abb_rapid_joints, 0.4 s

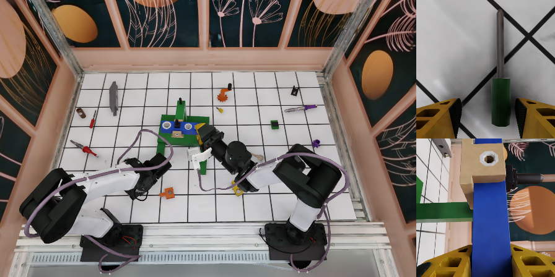R joints 49 100 31 70 7 -89, 313 18 186, 75 66 1, 0 -2 100, 24. L joints -42 79 31 -43 -25 -87, 176 240 20, 27 31 -91, 71 -70 -3, 45. Camera -167 -5 967, 49 -1 -87, -1 -100 1
T_ROB_R: MoveAbsJ [49.2,99.9,30.9,70.1,7.1,-89.5], vmax, fine, tool0;
T_ROB_R: g_MoveTo 24.1;
T_ROB_L: MoveAbsJ [-42.0,78.5,30.8,-42.5,-24.9,-86.7], vmax, fine, tool0;
T_ROB_L: g_MoveTo 44.7;

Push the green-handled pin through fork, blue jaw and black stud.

T_ROB_R: g_MoveTo 0.0;
T_ROB_L: MoveAbsJ [-40.5,79.5,30.4,-38.3,-24.6,-84.6], vmax, fine, tool0;
